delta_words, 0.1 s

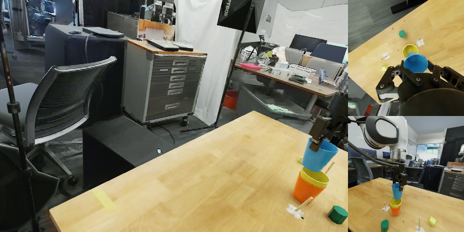R 490 271 503, 3 100 0, -95 2 -31, 77. Camera 460, 8 44 90, 98 -18 0

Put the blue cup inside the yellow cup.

R right 11 up 2 near 8 cw 1 tipleft 1 close 40
